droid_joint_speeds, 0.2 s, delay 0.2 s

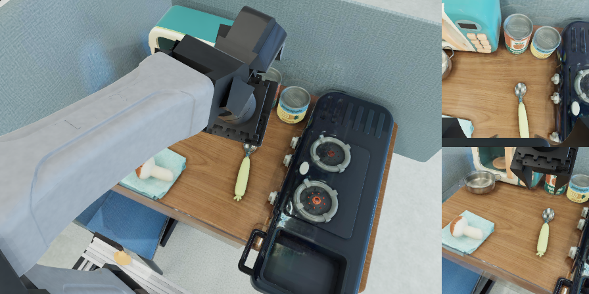R joints -11 82 65 -42 -8 -15, 319 -53 148, 53 3 -85, 10 -100 2, 47. Camera 37 -150 607, 47 21 -86, 41 -91 0

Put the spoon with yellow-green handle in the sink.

[-0.07, 0.15, -0.02, 0.01, 0.00, -0.12, 0.44]
